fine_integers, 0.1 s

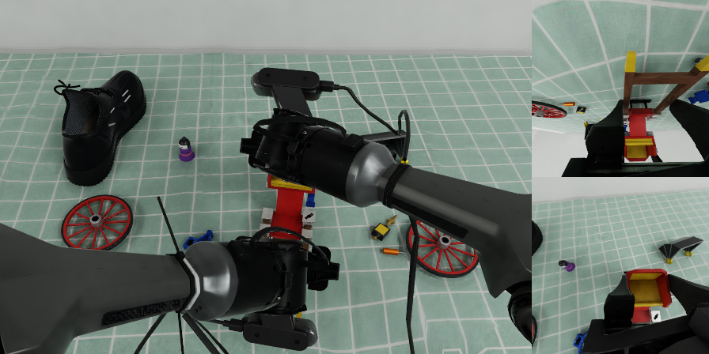R 439 0 110, 64 -10 -76, -17 -99 -1, 72. L 295 24 43, 52 -8 -85, 15 99 0, 72. Camera 12 52 577, 63 -1 -77, -1 -100 1
43941,44,10990,28939,-2526,10702,7207,29485,2381,4297,1969,25773,-528,7221

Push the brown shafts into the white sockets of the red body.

43719,296,10887,28979,-2440,10671,3161,29488,2381,4296,1976,25773,-526,3111
